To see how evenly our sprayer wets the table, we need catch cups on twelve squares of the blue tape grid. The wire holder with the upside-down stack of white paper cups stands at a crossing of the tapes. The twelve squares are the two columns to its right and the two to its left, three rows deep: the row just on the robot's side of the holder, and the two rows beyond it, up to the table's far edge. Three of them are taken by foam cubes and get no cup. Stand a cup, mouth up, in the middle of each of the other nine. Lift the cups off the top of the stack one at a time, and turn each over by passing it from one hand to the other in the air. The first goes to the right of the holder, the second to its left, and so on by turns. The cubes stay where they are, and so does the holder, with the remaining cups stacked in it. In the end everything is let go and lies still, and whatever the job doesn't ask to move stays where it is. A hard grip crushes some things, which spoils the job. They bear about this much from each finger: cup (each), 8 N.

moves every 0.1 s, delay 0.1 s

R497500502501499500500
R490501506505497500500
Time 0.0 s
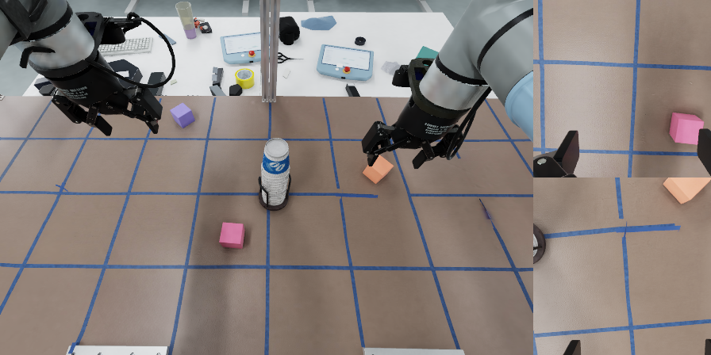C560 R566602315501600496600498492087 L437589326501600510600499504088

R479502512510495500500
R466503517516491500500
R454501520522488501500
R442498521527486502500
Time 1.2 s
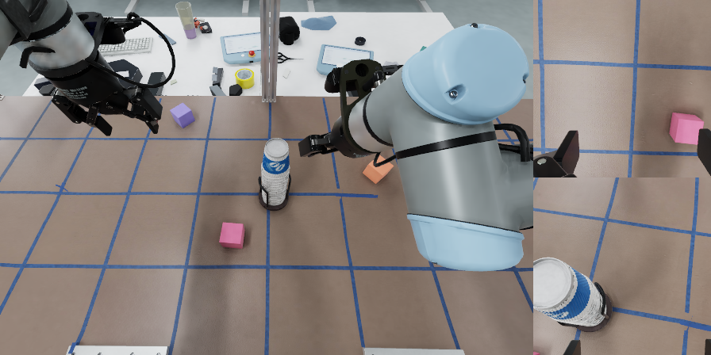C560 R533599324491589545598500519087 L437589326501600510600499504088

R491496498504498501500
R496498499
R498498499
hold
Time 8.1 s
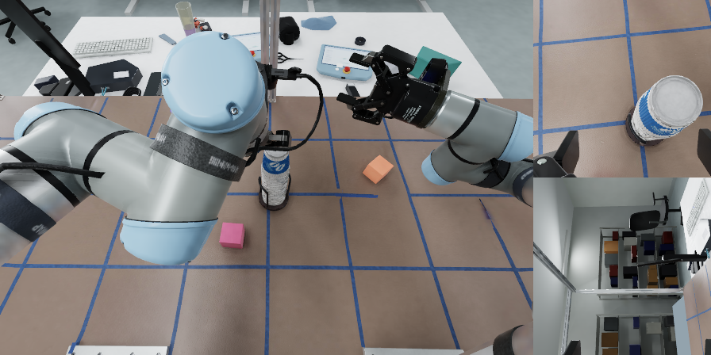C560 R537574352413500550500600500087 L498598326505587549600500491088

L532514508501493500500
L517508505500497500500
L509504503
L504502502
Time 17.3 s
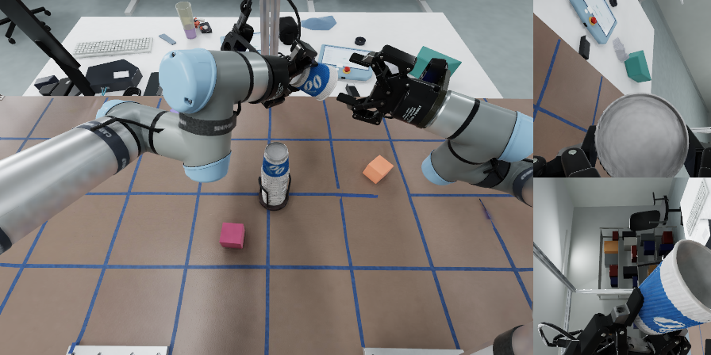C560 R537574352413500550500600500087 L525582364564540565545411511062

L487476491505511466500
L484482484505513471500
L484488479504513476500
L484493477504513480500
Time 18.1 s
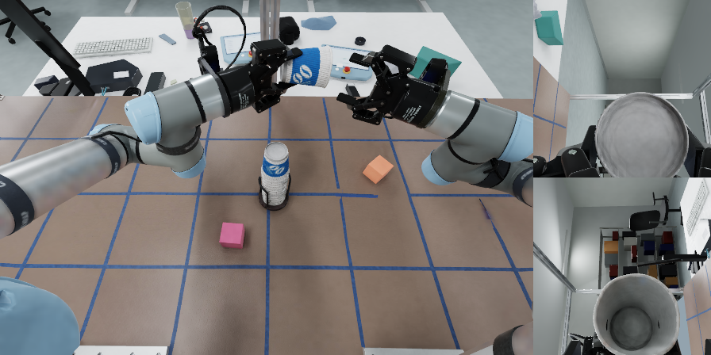C560 R537574352413500550500600500087 L518574357585502552502400500062

L496502495500503497500
L497502498
L498502500
L499502500
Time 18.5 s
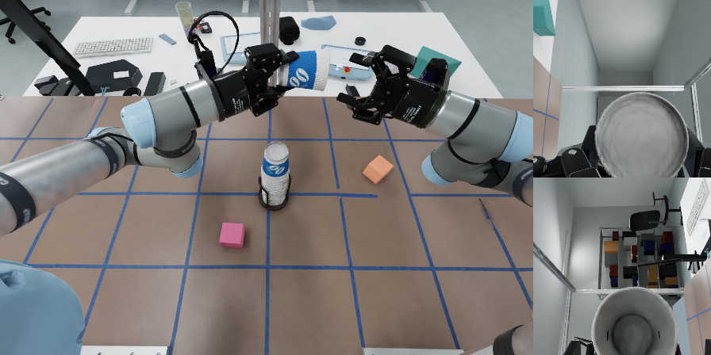C560 R537574352413500550500600500087 L518574356587500550500400500062

hold
hold
hold
hold
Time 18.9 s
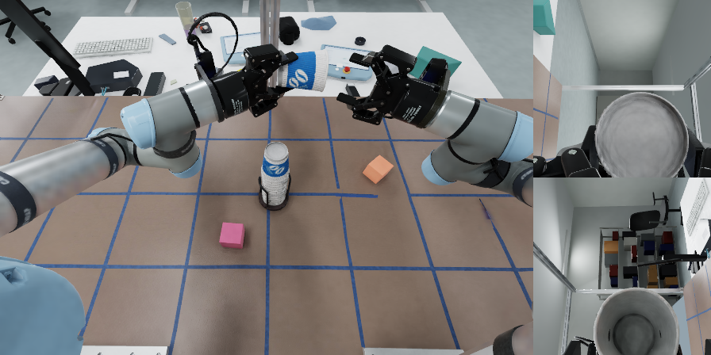C560 R537574352413500550500600500087 L517574356587500550500400500062

hold
R487499508
R461498521
R446498528
R452498524
R465499517
R480500510
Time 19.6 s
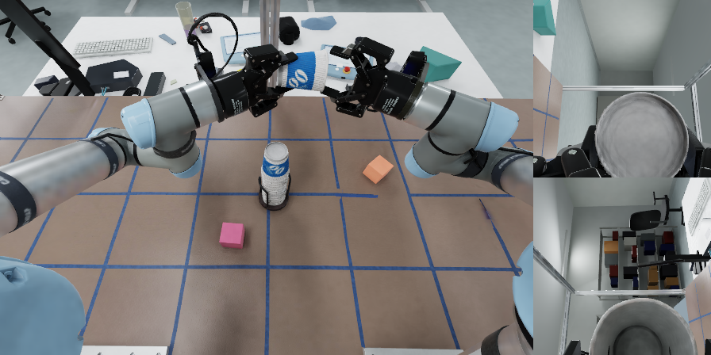C560 R527574358413500550499600500087 L517575356587500550500400500062

R490500505
R495500502
R498500501
hold
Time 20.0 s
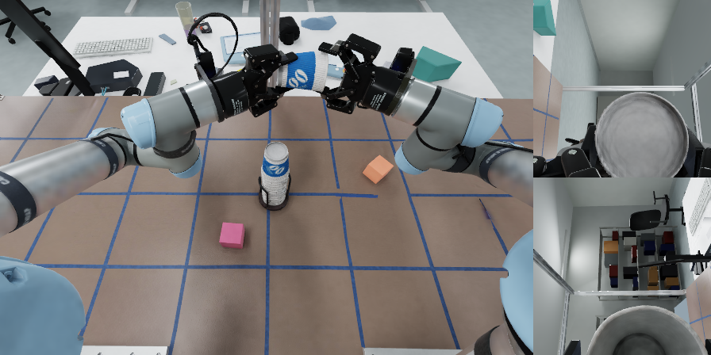C560 R524574360413500550500600500087 L517575356587500550500400500062

hold
hold
R502500499
hold
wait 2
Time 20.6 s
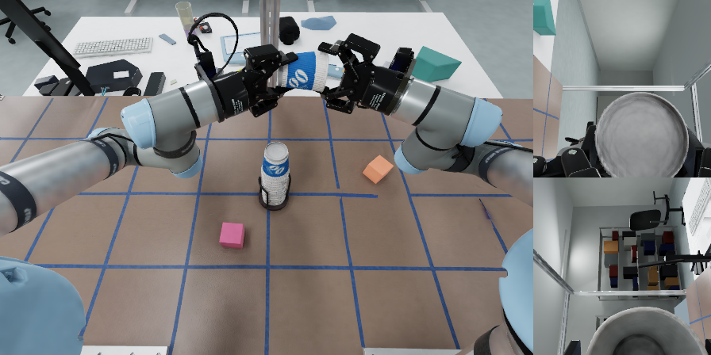C560 R524574360413500550500600499087 L517575356587500550500400500062

hold
hold
R499499500501500500492
R499499500501500500492
R499500500500500500492
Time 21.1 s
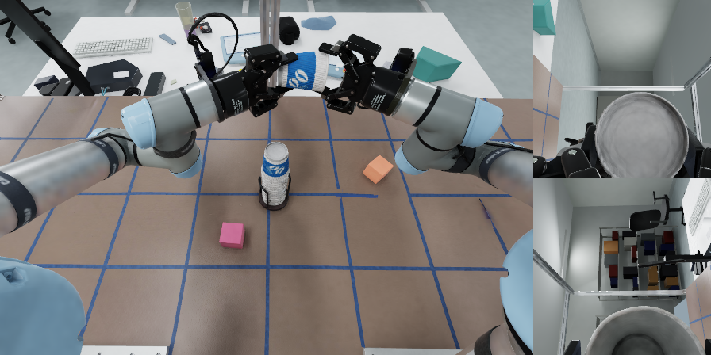C560 R524574359413500550500600500087 L517574356587500550500400500062

hold
hold
hold
hold
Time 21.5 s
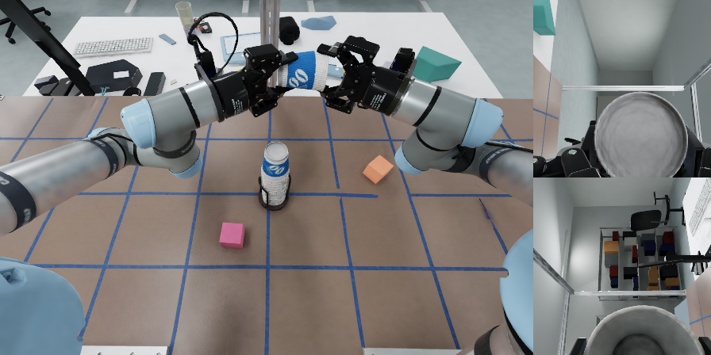C560 R524574359413500550500600500080 L517574356587500550500400500063

hold
L500500501500500500526
L499500500500500500526
L499500500500500500526
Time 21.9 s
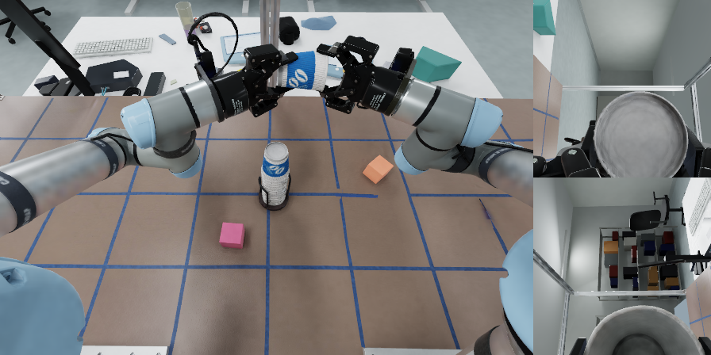C560 R524574359413500550500600499080 L517574356587500550500400500063

L499500500500500500526
L499500501500500500513
hold
hold
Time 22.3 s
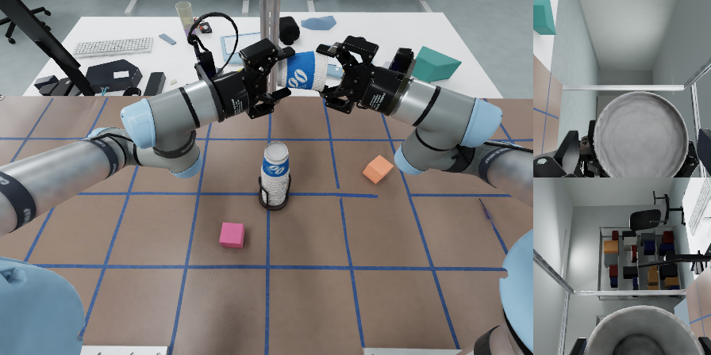C560 R524574359413500550500600500080 L517574356587500550500400500088

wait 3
L488500500
L457500500
L418500497
L386499489
L374499481
L401499482
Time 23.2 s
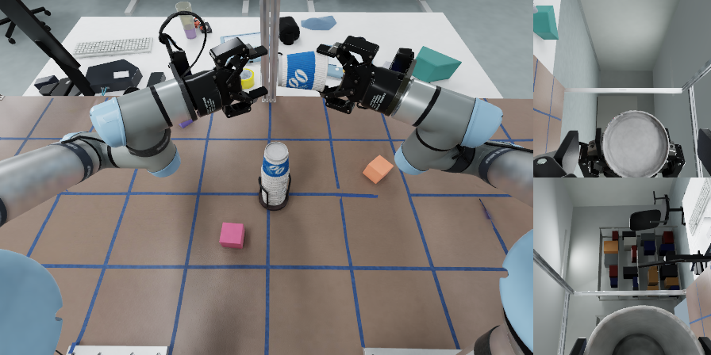C560 R524574359413500550500600500080 L501574356587500550500400500088

L422500481
L452500486
L472500491
L486500494
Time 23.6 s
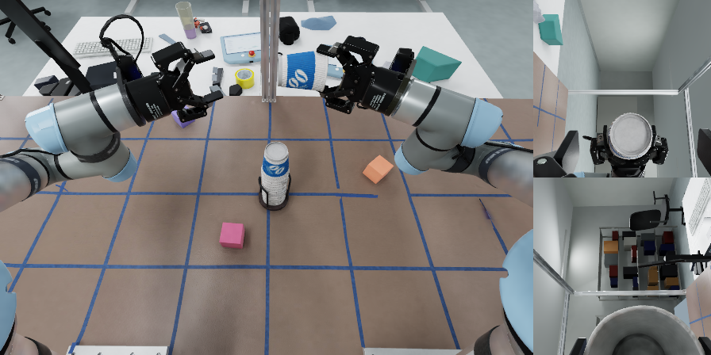C560 R524574359413500550500600500080 L479574353587500550500400500088

L493499497
L497499498
hold
hold
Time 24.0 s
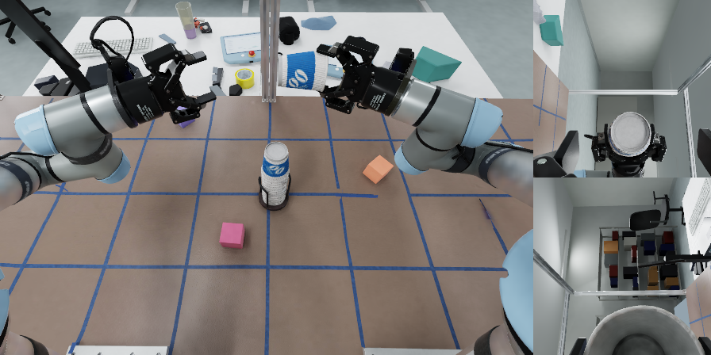C560 R524574359413500550500600500080 L477574352587500550500400500088

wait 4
R501500505501501499500
R505503518501504498500
R511507537501508496500
R519514561500513494500
R529524584500519490500
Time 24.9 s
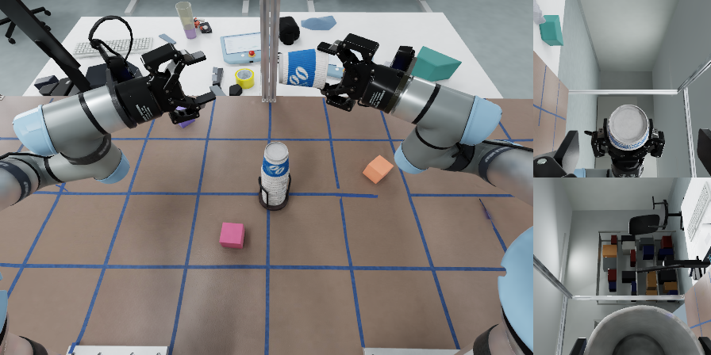C560 R525574363415501553501600500080 L477574352587500550500400500088

R538537604499523486500
R548552619498527480500
R540545595498521483500
R547558599496522478500
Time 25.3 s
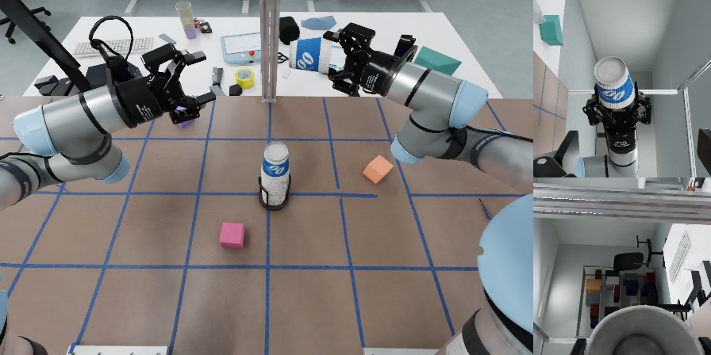C560 R536583390428511569513599498080 L477574352587500550500400500088

R555572600493523472500
R545560578494518476500
R554576581491519470500
R562590578488517463500
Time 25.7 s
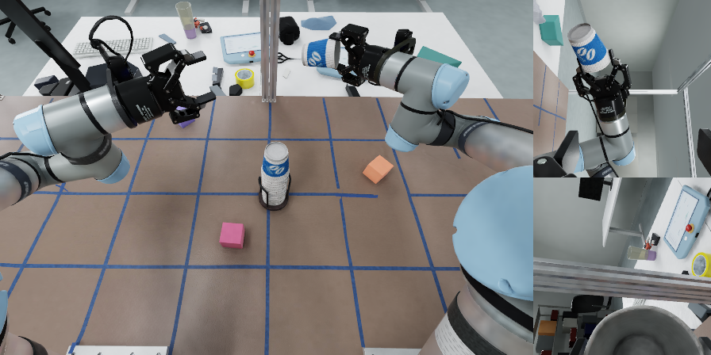C560 R546596409443526578529595490080 L477574352587500550500400500088

R551575561490513470500
R560588558486512463500
R566597550482510459500
R574607543478507453500
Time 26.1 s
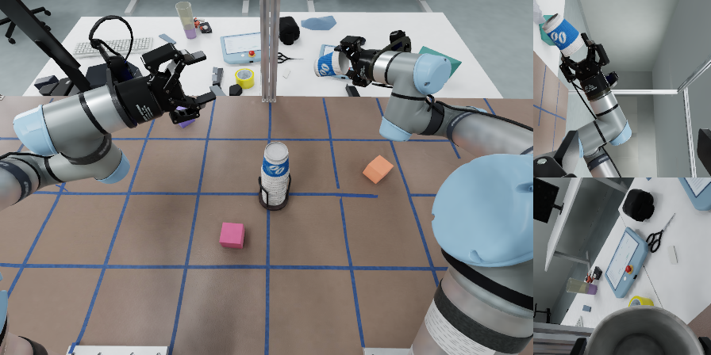C560 R560616425463546581551582476080 L477574352587500550500400500088

R559586530481505462500
R561586521479501460500
R560581511477499460500
R562580504475496459500
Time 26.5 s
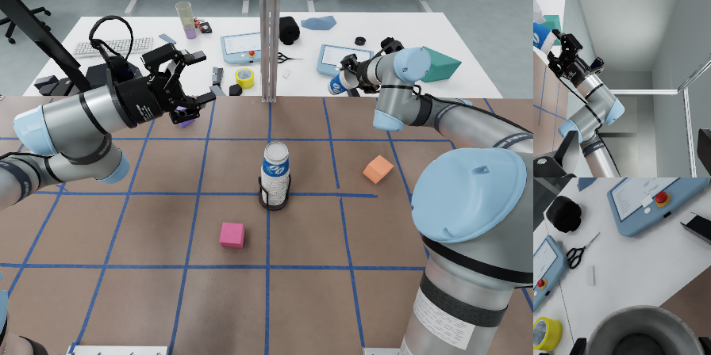C560 R577638434488569572574555460080 L477574352587500550500400500088

R560575498474494460500
R554564493475493464500
R545551491478493470500
R533536492483495478500
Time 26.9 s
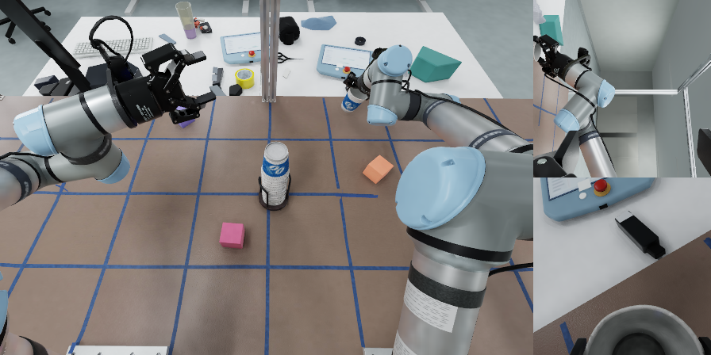C560 R592658433513584553588515456080 L477574352587500550500400500088

R521523494489496486500
R512513497493498492500
R505507498497499496500
R502504499
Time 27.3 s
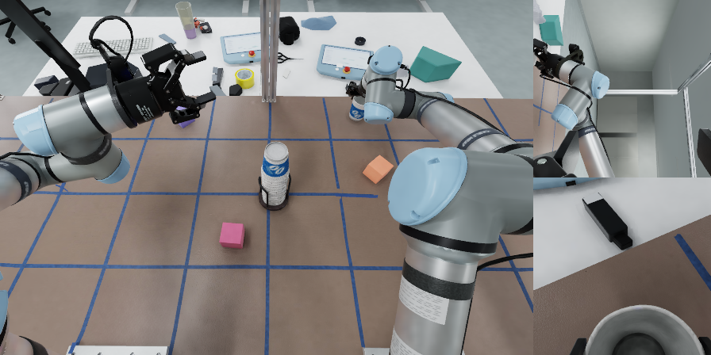C560 R597663432521586546590501457080 L477574352587500550500400500088

R500502500
hold
hold
hold
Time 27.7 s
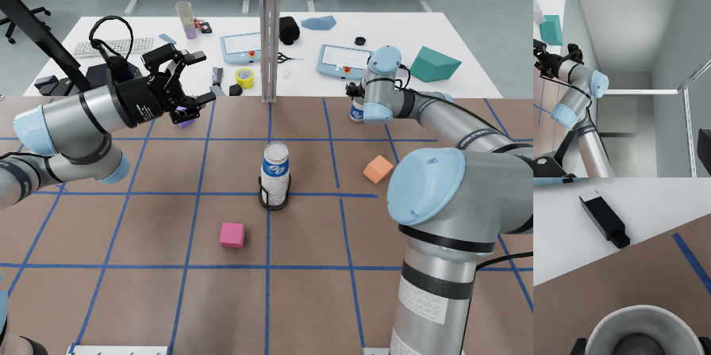C560 R598663432521587545591500458080 L477574352587500550500400500088

hold
R500500500500500500507
R500500500500500500507
R500500500500500500507
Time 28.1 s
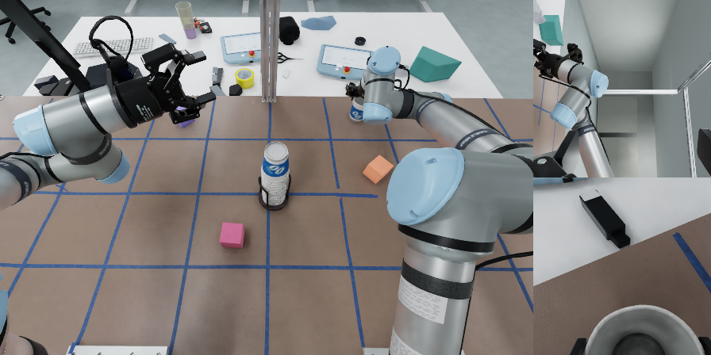C560 R597664432521587545591500458080 L477574352587500550500400500088

R500500500500500500507
hold
hold
hold
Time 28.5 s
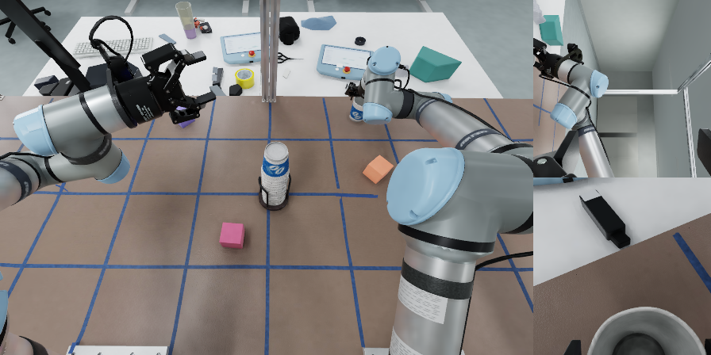C560 R597664432521586545591500458087 L477574352587500550500400500088

R501482500
R500448500
R500430498
R500434499
R500451499
R500471499
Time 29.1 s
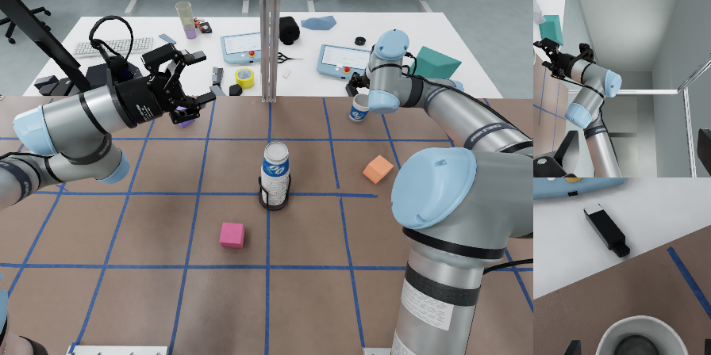C560 R597652432521587545591500458087 L477574352587500550500400500088

R500483499
R500490499
R500493500
R500495500
